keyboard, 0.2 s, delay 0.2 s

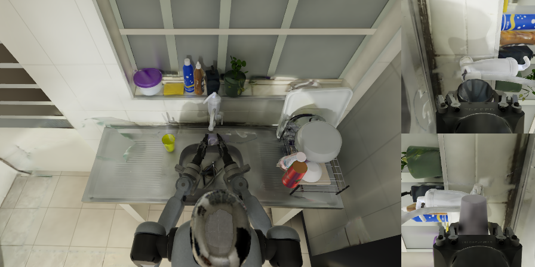R 74 1086 677, -31 0 95, 0 100 0, 57. L 16 1086 670, 38 0 93, 0 -100 0, 70. Camera 1287, -2 84 54, 100 2 0

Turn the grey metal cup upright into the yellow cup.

R> s1 z29 L> d1 s1 x20
